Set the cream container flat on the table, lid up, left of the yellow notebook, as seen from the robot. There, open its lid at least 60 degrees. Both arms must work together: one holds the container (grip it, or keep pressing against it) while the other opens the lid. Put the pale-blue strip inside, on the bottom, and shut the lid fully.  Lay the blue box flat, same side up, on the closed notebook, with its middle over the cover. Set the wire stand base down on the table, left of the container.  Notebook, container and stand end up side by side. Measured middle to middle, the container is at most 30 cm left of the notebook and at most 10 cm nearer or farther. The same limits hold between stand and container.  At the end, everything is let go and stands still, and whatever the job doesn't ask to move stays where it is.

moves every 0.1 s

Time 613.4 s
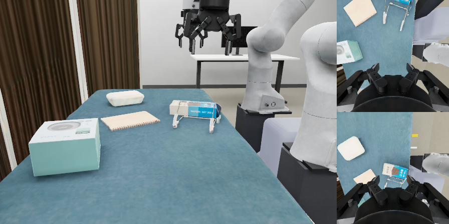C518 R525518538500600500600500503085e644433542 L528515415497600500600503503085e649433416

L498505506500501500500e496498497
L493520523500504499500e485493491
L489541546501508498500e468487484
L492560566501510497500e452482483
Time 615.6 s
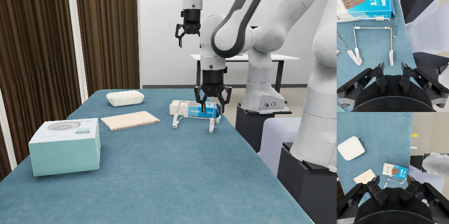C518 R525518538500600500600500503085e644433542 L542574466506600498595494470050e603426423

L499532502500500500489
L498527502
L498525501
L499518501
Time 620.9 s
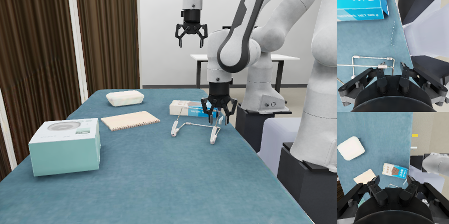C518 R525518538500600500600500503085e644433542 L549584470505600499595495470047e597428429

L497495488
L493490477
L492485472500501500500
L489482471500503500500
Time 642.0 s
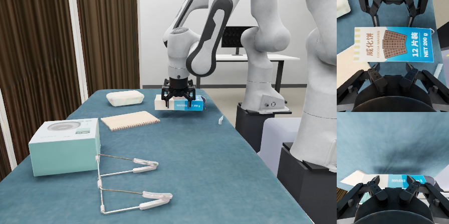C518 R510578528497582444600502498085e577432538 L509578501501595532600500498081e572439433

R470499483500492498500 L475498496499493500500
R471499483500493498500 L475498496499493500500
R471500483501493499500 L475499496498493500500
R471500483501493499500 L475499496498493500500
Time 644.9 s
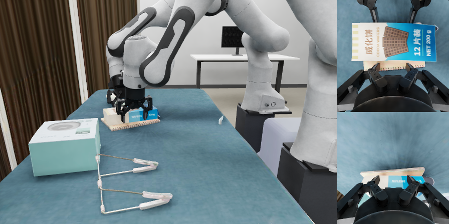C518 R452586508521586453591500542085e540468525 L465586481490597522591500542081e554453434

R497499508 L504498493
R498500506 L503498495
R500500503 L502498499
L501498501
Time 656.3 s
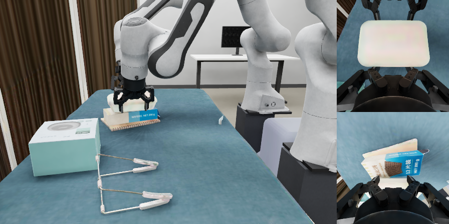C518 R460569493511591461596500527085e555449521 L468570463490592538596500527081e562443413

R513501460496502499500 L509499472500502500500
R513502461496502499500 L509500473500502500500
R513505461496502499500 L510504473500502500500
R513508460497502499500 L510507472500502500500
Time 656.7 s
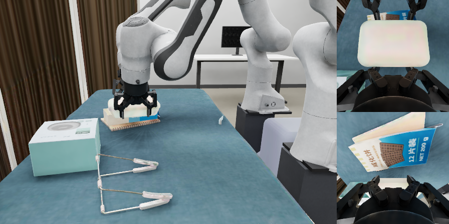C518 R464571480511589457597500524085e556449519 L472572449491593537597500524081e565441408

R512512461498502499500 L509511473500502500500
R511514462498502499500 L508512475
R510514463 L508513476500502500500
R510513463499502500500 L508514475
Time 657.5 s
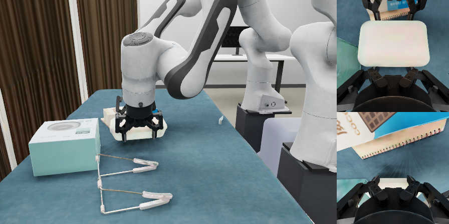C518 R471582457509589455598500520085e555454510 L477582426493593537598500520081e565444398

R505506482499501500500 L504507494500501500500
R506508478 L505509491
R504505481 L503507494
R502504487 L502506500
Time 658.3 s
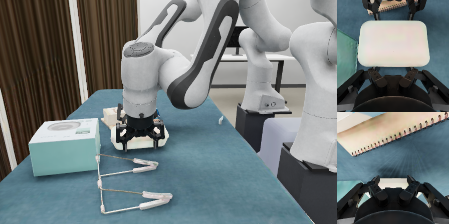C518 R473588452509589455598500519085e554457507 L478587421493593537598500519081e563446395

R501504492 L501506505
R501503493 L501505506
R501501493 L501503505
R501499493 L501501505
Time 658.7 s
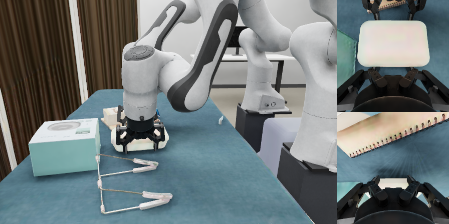C518 R473589452509589455598500519085e554458507 L479589421493593537598500519081e562447394

R501499493 L501501505
R501499493 L501501505
R501499493 L501501505
R501499493 L501501505
R501499493 L501500505
R501499493 L501500505
R501499493 L501500505
R501499493 L501500505
R501499493 L501500505
R501499493 L501500505
R501499493 L501500505
R501499493 L501500505
R499495501506501501500 L501500503
R498491509513501503500 L502500500
R499491509517500504500
R502495505517500503500 L502501497
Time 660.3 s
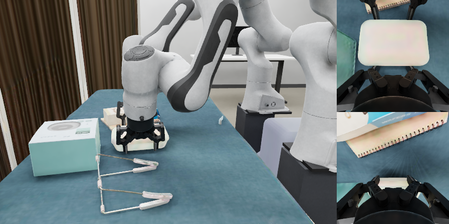C518 R473586454505595470598500518085e558456503 L479589421494593537598499519081e562447394

R501501504517500503500 L502501499
R499500502518500503500 L501500500
R500498501517500503500
R499498502517500503500
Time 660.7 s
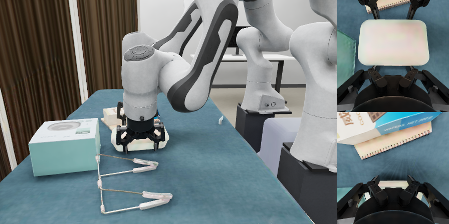C518 R472586455501600494598500519085e563458494 L479589421494593537598499518081e562447394

R500498500517500503500
R500499499518500503500
R500499496511500502500
R500500495503500501500
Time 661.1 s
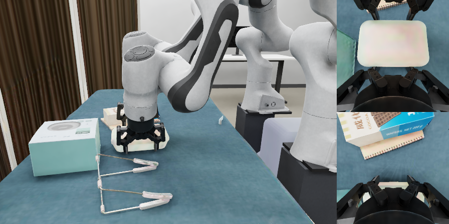C518 R473586455497599513598500519085e567462487 L479589421494593537598499518081e562447394

R500498498
R501497498
R502492497
R502489496
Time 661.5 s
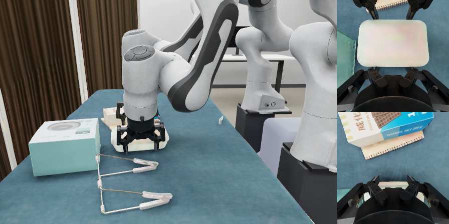C518 R472584455497599512598500519085e567461488 L479589421494593537598499518081e562447394

R503483495 L500500501501500500500
R503480494 L500500501502500501500
R503480492 L500500501503500501500
R503480490 L500501501503500501500
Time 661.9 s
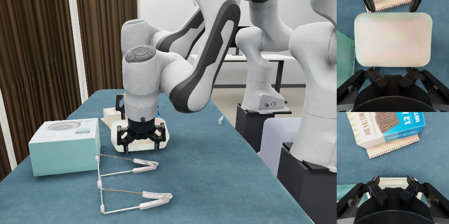C518 R472576453497599512598500519085e569457490 L479589421493592539598500519081e562448393

R503481489 L499500502504500501500
R504481488 L499499502505500501500
R504482488497501499500 L499499503506500501500
R504482488494500499500 L498499504507500501500
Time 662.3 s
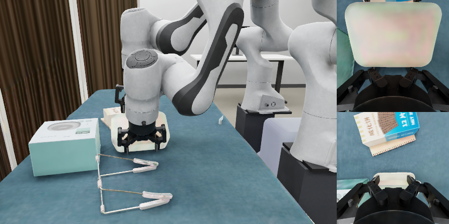C518 R473568450498599510598500518085e571455491 L479589421492589545598500519081e563449389

R503483488492500498500 L497499507509500502500
R504485487492500498500 L497500507511501502500
R505489485492500498500 L497500505512500503500
R505489484492500499500e498493511 L497499504512500503500
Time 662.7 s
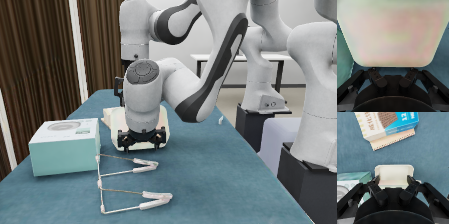C518 R474562445500600499598500518085e571451495 L479589423490581557598499518081e563453381

R504490484492500499500 L497499504511500503500
R504490484493500499500 L498499505511500502500
R504492483496499499500 L497500504510500502500
R504493482 L498500503510500503500
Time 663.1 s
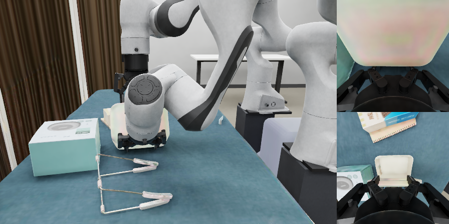C518 R475558439501600491598500518085e571450497 L479589426488572568598499518081e564458373

R504494483 L497500503509500503500
R503495483 L497500503509500502500
R504497481 L498501501506500501500
R504497481
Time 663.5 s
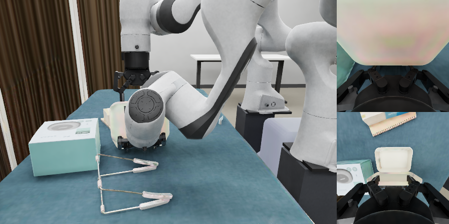C518 R477556431502600491598500519085e571451495 L478589427487564575598499518081e564462368

R503499487
R500498500
R498497509
R498496511
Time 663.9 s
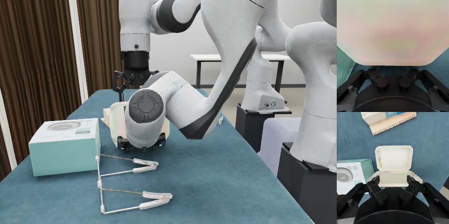C518 R476555431501600491598500518085e571451495 L478589427486564575598499518081e564462368

R500496508
R501498507
R500498507
R500497507
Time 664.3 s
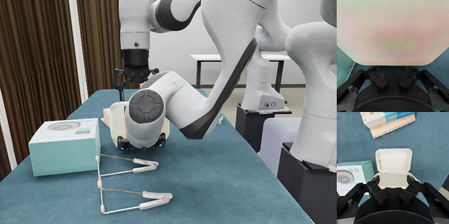C518 R476554434502600491598500518085e572450496 L478589427486564575598500518081e564462368

R500497505
R501499503
hold
hold
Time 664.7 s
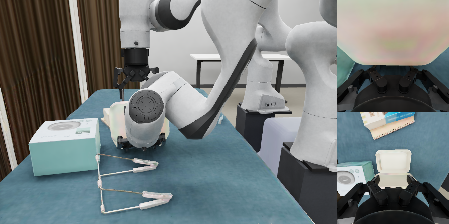C518 R476554435502600492598500519085e572449497 L478589427486564575598500518081e564462368

hold
R502501502500501500500e500498502
R506502509500504499500e501495506
R512505518501507497500e503490512
R520506526501509496500e505485518
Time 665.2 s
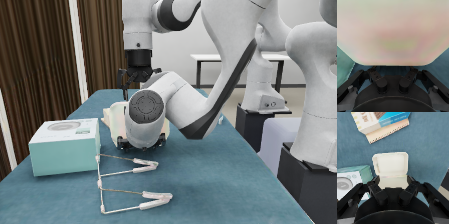C518 R479556440504600492599497511085e573446500 L478589427486564575598500518081e564462368

R527508532502511496500e508481523
R535509537502513496500e512477528
R542510540503514496500e515476531
R548511542504514496500e518476534
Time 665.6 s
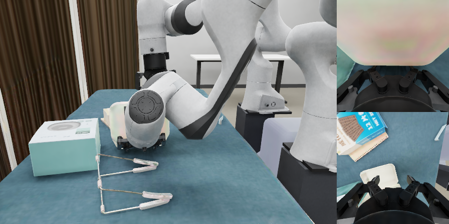C518 R494559456510599495599490492085e578438511 L478589427486564575598500518081e564462368

R554511543505514497500e522477535
R558511543505513497500e526479536
R559511543505512498500e529481535
R558511544505512499500e531484533
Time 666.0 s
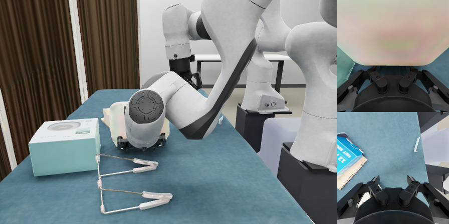C518 R518564473514599500595487472085e588430525 L478589427486564575598500518081e564462368

R556512543506511501500e533487530
R554512541506509501500e533490527
R549512538506508502500e531493523
R540511535505508502500e528495519
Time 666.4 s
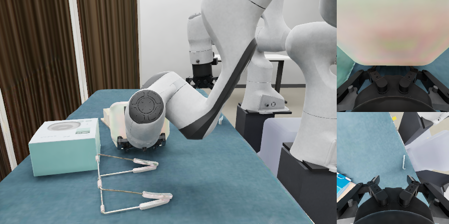C518 R540569490513599507591490459085e600426535 L478589427486564575598500518081e564462368

R533510529504506502500e524497515
R524507521503504501500e517499510
R513504512502503501500e510499506
R503501505e504500502
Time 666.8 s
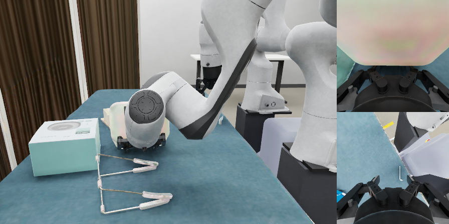C518 R549572498512599510588493453085e607425539 L478589427486564575598500518081e564462368

hold
hold
hold
hold
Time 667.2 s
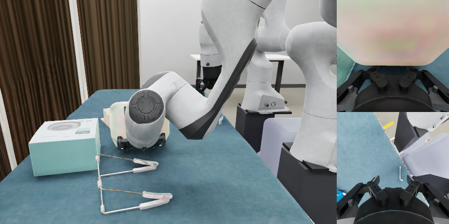C518 R548572498512599510588494453085e607425539 L478589427486564575598500518081e564462368

R504503498500500500481
R509505496500500501481
R517511492500500501466
R523514489499500501475
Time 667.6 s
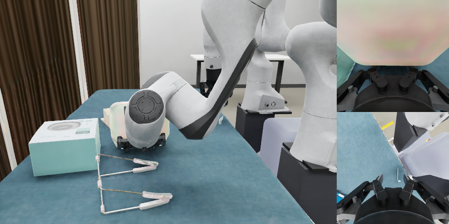C518 R553575496511599510588495454060e606425537 L478589427486564575598500518081e564462368

R519519491499500501465
R511522494499500501474
R503523498500500500483
R500522498500500500492
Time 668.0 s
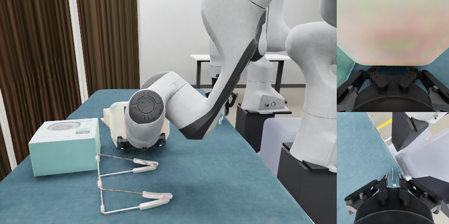C518 R557583494511599510589495454030e600426531 L478589427486564575598500518081e564462368

R499516498
R500511500
R500505500500500500470
R499502500500500500470
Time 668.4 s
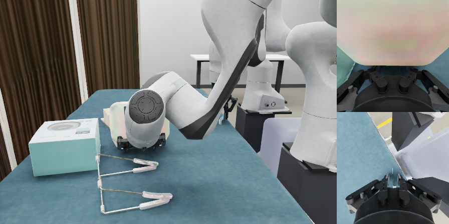C518 R557587494511599510589495454022e594428527 L478589427486564575598500518081e564462368

R499501500500500500474
R500500500500500500483
R500500500500500500491
hold
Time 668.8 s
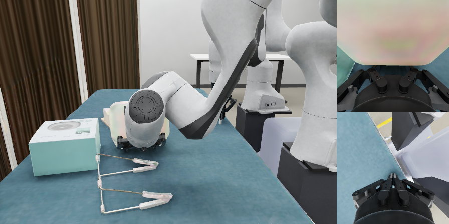C518 R557587494511599510589495454002e595428527 L478589427486564575598500518081e564462368

R500495500
R500489500
R500477500
R501470501
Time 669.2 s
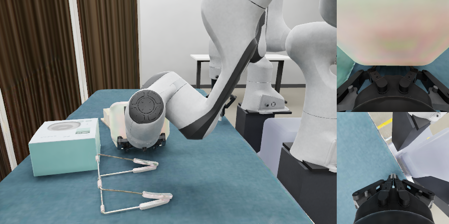C518 R556582494510599510589495454002e600426532 L478589427486564575598500518081e564462368

R502466501
R503468500
R502476500
R502484500
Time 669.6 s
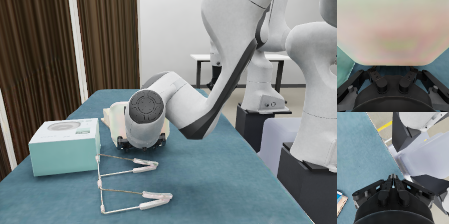C518 R557570494510599510589495454002e613425542 L478589427486564575598500518081e564462368

R501494500
R501498499
hold
hold
R498499497e498500499
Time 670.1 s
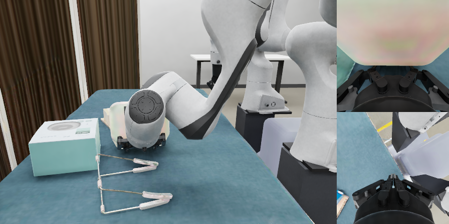C518 R557569494510599510589495454002e614425543 L478589427486564575598500518081e564462368

R490497491499498500498e493500495
R478493481498495500498e484499488
R466491473497492500498e475500481
R456490467497490500498e468501476
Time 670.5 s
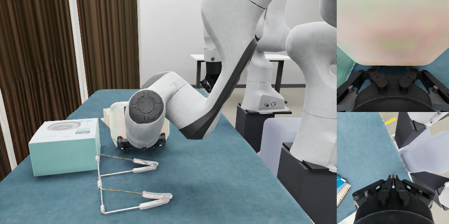C518 R546566485509599507592494462002e607426538 L478589427486564575598500518081e564462368

R448491464497488500498e462504472
R441492462497487500498e458507470
R435495461497486500498e455512468
R432497462498486501498e454516468
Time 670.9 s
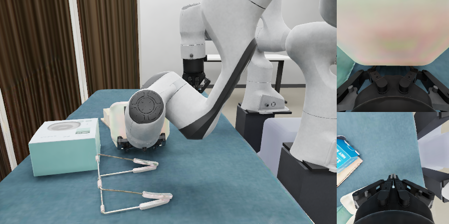C518 R522563470507600503598494482002e591429526 L478589427486564575598500518081e564462368

R432501463498486501498e454520470
R433503467498485502498e456523473
R435506471498486502498e458526475
R440508475498487502498e462527477
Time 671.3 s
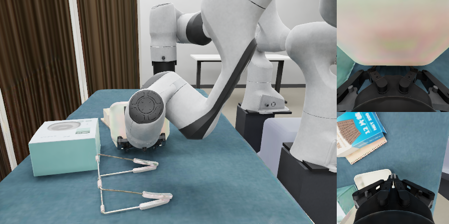C518 R495565456503600501600497503002e574438515 L478589427486564575598500518081e564462368

R446509480499488502498e466527481
R453510485499489502498e471526485
R463509488500491501498e477522488
R473506491500494501498e484517491
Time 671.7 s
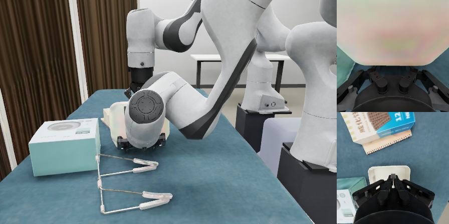C518 R477569451500600500598500517002e563448509 L478589427486564575598500518081e564462368

R484503495500497501498e491510495
R495500499e498503499
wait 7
R500504497
R501508493
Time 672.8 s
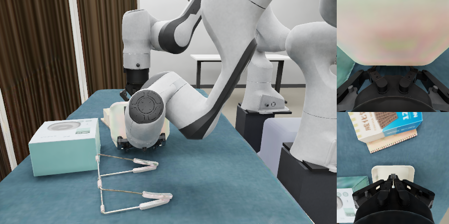C518 R474571449500600500598500519002e561450508 L478589427486564575598500518081e564462368

R503518486
R503522483
R501516487
R499512493
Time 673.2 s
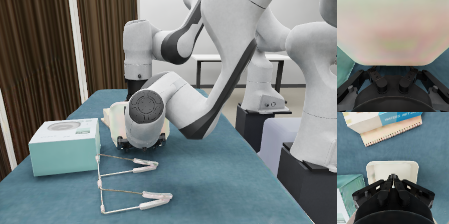C518 R476578444500600500598500519002e558455504 L478589427486564575598500518081e564462368

R499510496
R500514495
R500513494
R500507496
